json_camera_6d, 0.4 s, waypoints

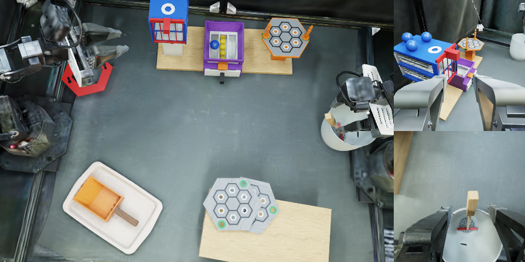R 318 -32 797, -50 31 81, -10 -95 30, 45. L -160 -186 731, 87 -30 39, 42 87 -26, 29. Camera 916, 1 -30 -96
{"right": {"position": [0.318, -0.032, 0.797], "rotation": [-0.859, -0.069, -0.508, -0.102, -0.948, 0.302], "gripper": 0.045}, "left": {"position": [-0.160, -0.186, 0.731], "rotation": [0.259, -0.391, -0.883, 0.418, 0.870, -0.263], "gripper": 0.029}}

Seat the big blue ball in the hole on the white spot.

{"right": {"position": [0.297, -0.077, 0.773], "rotation": [-0.875, -0.079, -0.477, -0.106, -0.931, 0.348], "gripper": 0.045}, "left": {"position": [-0.160, -0.186, 0.731], "rotation": [0.258, -0.392, -0.883, 0.417, 0.870, -0.264], "gripper": 0.030}}
